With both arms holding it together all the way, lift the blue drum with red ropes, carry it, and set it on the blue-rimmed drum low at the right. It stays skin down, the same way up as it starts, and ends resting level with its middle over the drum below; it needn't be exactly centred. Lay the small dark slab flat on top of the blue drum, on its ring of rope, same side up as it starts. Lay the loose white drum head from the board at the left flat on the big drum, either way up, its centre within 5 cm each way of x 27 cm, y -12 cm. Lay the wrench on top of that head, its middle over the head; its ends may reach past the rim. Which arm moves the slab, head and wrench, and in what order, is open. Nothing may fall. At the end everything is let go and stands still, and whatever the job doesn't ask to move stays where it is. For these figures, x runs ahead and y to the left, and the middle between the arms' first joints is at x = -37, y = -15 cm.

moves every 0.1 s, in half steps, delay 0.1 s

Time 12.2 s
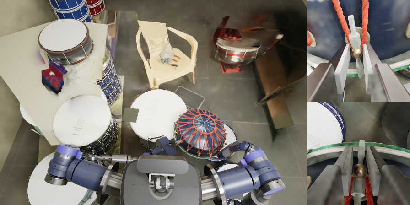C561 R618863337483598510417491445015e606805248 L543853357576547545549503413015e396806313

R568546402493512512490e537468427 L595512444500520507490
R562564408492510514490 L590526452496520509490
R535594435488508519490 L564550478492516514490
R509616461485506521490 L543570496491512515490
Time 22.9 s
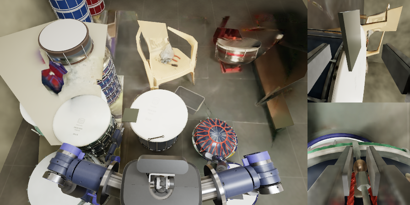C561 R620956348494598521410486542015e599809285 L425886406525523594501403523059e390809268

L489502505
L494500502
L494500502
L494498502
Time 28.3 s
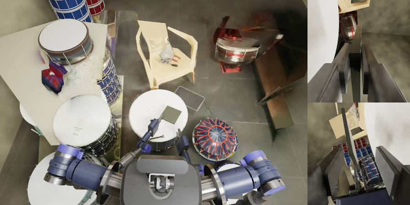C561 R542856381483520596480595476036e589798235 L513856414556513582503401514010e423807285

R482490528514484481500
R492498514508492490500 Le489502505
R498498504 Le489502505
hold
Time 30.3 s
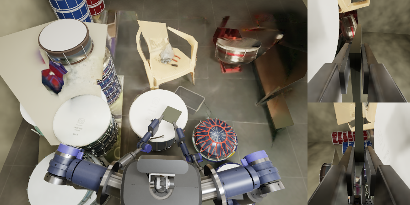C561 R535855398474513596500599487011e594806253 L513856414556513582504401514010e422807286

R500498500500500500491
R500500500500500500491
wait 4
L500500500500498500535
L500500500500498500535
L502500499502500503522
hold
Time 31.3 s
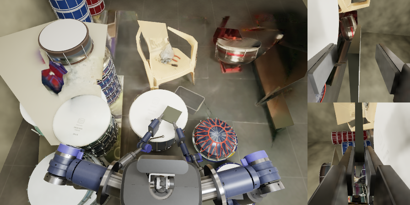C561 R535855398474513596500599487010e594806253 L513856414556513582502401514044e423807285

hold
hold
hold
L487498483
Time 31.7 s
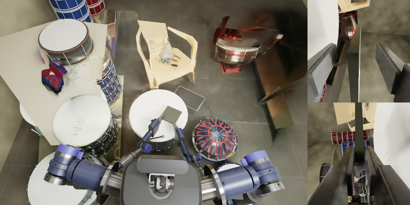C561 R535855398474513596500599487010e594806253 L513856414556513582503401514045e422807284

L475494464
R519506497500502500491 L451494441503502493500
R541514493499506498491 L431492428509504487500
R572528487497510499491 L407490429516498488500
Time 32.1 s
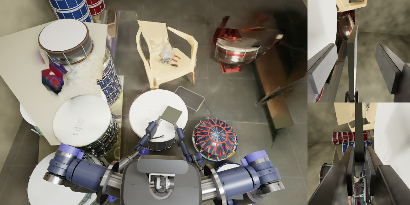C561 R537855398475513596500599487010e595806252 L506853406556509582499401512045e415808277

R594536480496512500491 L397482435520490487500
R610542480494514499491 L395474439520484490500e433494450
R616544478494514499491 L395468439519478493500e447488443
R618546477494514499491e551500484 L398460440515474493500
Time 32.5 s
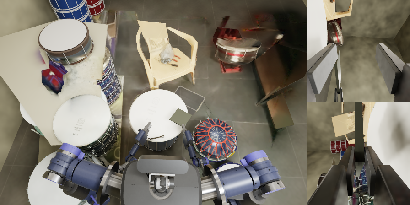C561 R557863394484516597499599484010e600805248 L485848393549492587490401496045e399807266

R616548478494514499491e549500488 L401454437513470494500
R618548480496514500491 L407446436508466495500
R618548480496514500491 L410442436505464497500
R618548480494516499491 L414436436503460498500e516454409
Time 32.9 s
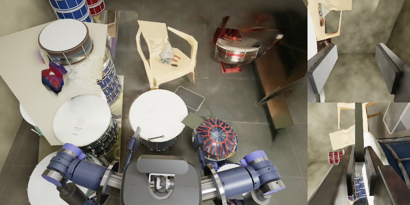C561 R581872390494519598497598480010e609805246 L465837380528482594488402485045e398801249

R616550478493516497491 L416434435501458497500e523450417
R615550479494516499491 L423430435497454495500
R615550479494514499491 L424424437496450498500
R615550479493514497491 L428422439492446498500e510466460
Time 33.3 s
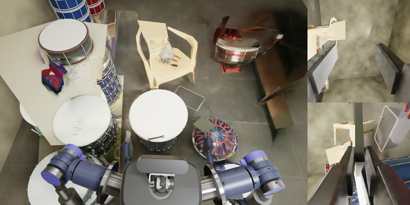C561 R603882386504523597496597477010e615805245 L449823369500481598492402481045e404792232

R616550481493516497491 L432424441491444496500e494488487
R607548482494516499491 L444430450490446495500
R602546482496514498491 L450436456488446496500
R578534488496510498491 L457444466487444494500e521546570
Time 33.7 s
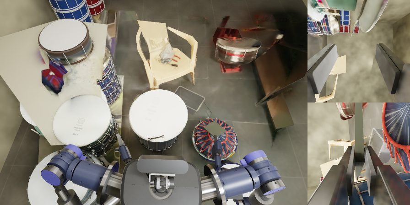C561 R629894381516528595494596472010e620805248 L432805355455488589500401487045e408789230

R555522493496508498491 L462450474487444494500e527562602
R528510496 L470462486490448495500
R506504498 L475472494491452496500
R500500500 L482482502492464498500e529540612
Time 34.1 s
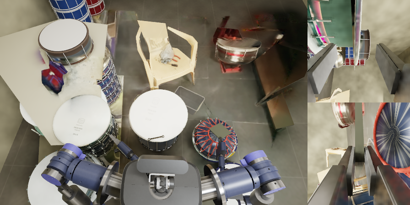C561 R639899379521530593494595471010e623806251 L424796350423497564501400497045e414798247

L490490506496474498500e517528591
L496496505499486498500
hold
hold
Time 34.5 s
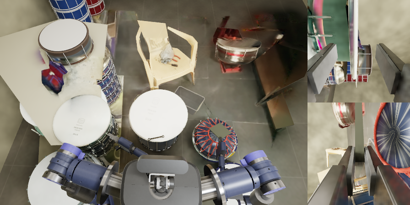C561 R639898379521530593494595471010e623806251 L422793351414500551500400499045e418803263

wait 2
R502522503 L485502510
R504544507 L472504520
R505540511 L457506532e446522542
R502534511 L443506541500502500500e432526553
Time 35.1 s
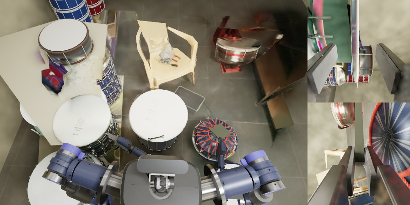C561 R640904379522530593493595471010e623808257 L419795353414500551500400500045e416804264

R503528508 L447500536
R500520507 L458500527
R502510506495500503540 L470500519e460510537
R502502506490500504540 L477500512e460510545
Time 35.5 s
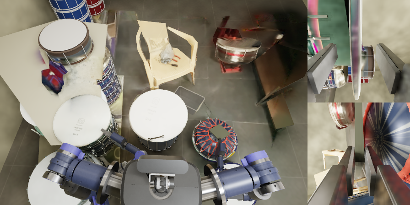C561 R640910381522531593493595470017e623809264 L409796360414500552500400500045e405808271

R501502502487500501540 L488498508501500502460
R501504502485500502524 L498500504501500502460
R498500489492500503510 L501500502500500500473
R496500474 L500498500502500499487e484504531
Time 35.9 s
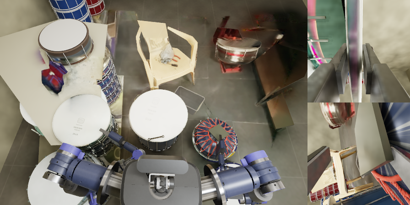C561 R640910383520538590491592463068e624808260 L406795361414500551501400501014e401809276

R493502467 L500500500502500499487e479504537
R493500467 L499498503500500500487
R491502463
R490502459
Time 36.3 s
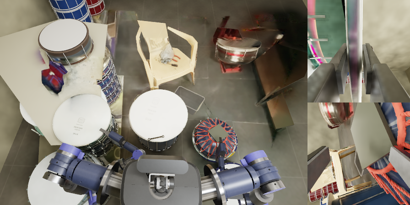C561 R639910376520539590491592462070e624807254 L406795361414500552501400500014e399809281

R464488466494488509500 Le481502533
R440474477487476517500 Le482502535
R413470486479476516500
R394468497474478512500
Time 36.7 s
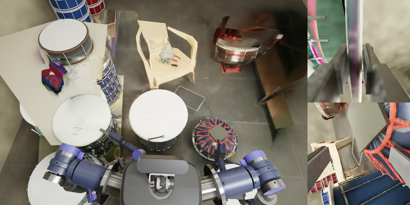C561 R630906370508546589488589455070e629803244 L406795361414500551501400501014e397810284

R382466504473480510500
R386468506471484507500
R383466510473486506465 Le487500525
R383464513473486506465 Le487500525
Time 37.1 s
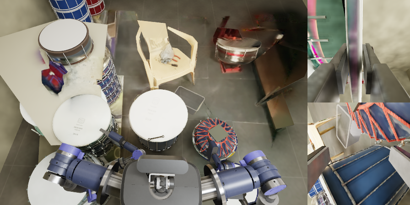C561 R605899371493563577490577436061e629801240 L406796361414500551501400501014e397810284

R382462516473488506482
R382462516473490506495e408520530
R381462514472490504500e397520539
R379462515472490504500
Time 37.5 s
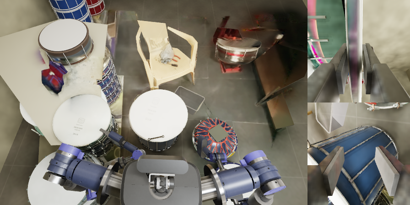C561 R580892373484578561495561421036e615804245 L406795361414500551500400501014e396810287

R380460517473490503500
R380458517473490503500 Le492500514
R380460517472490501500 Le492500514
R380458517472490501500
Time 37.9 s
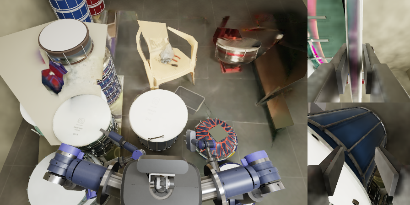C561 R559886376480587544499545411036e598807257 L406796361414500551501400501014e396810288

R379458515471490502500e444500609
R381458514471490502500e452494618
R385458516472490501500
R381460514472490501500
